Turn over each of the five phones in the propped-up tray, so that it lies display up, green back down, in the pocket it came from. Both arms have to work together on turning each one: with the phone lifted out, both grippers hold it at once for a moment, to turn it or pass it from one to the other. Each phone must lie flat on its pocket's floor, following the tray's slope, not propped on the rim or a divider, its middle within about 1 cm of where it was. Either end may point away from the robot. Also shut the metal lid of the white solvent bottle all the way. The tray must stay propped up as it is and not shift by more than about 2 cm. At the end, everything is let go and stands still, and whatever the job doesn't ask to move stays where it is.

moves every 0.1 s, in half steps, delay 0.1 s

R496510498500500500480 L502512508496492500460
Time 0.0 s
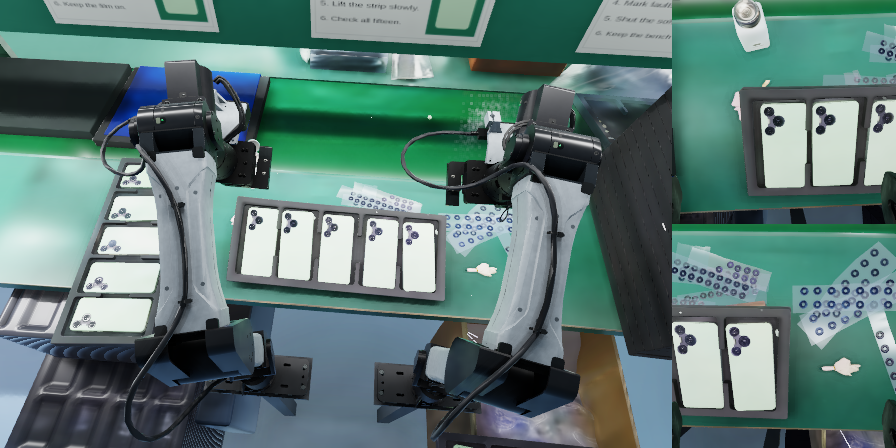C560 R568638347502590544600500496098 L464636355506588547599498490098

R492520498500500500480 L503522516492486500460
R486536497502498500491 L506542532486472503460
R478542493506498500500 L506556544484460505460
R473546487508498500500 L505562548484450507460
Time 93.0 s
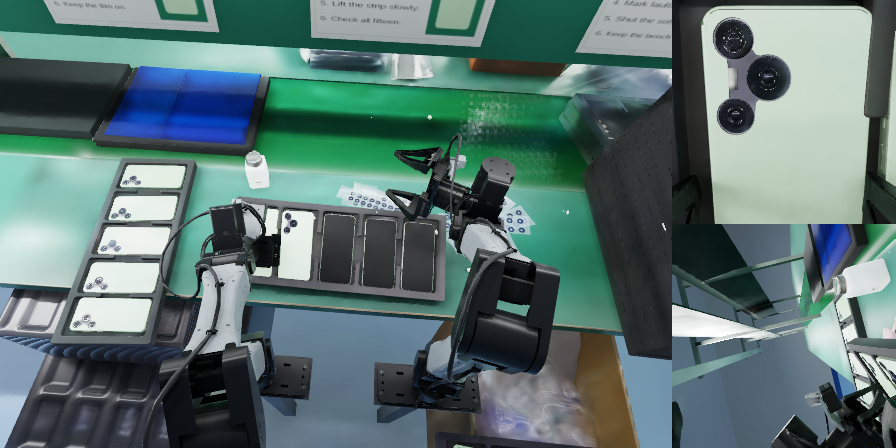C560 R535655370413506549495598478098 L464695352507579561600498492079

L506504496
L506504496
L506504496
L504504496
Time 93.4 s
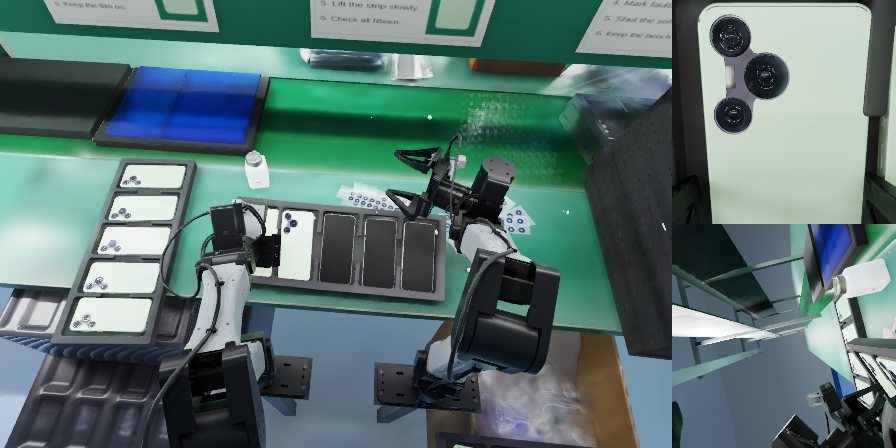C560 R535655370413506549495598478098 L464695352507579560600497492079

L502502498
hold
hold
hold
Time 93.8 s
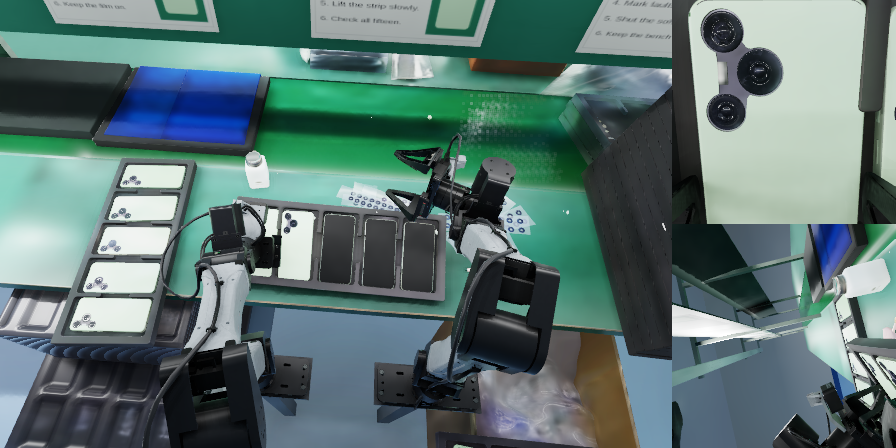C560 R535655370413506549495598478098 L465696352509580560599496490079

hold
L500500500500500500480
L500500500500500500480
L498500500500500500490
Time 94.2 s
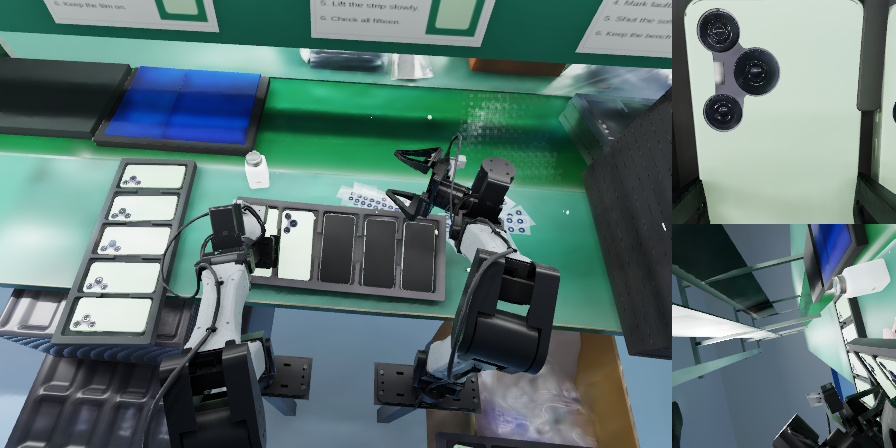C560 R535655370413506549495598478098 L465696352509580560599496490070

L498500500500500500490
L498500500500500502490
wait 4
L498498502502498502490
L496496504
L494494504504498502490
L494490504506498502490
L494484504510498503490
L492478502512498503490
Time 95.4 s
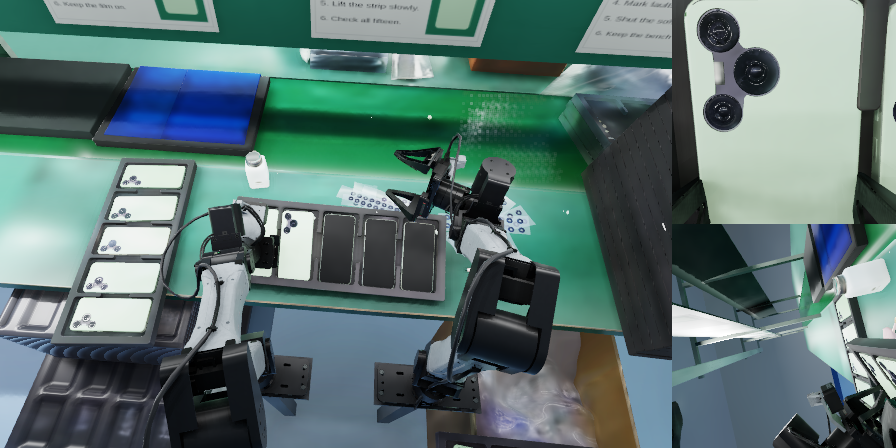C560 R535655370413506549495598478098 L465696352509580560599496490070

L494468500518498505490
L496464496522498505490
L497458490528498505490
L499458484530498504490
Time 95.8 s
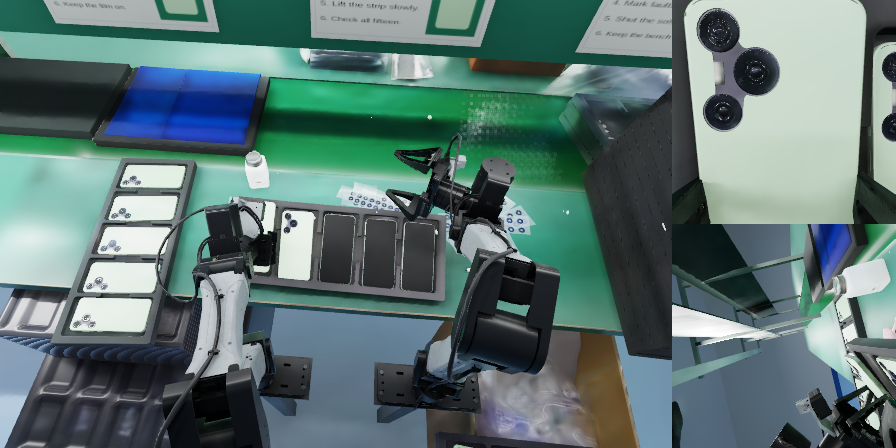C560 R535655370413506549495598478098 L463689352506573568600501491070

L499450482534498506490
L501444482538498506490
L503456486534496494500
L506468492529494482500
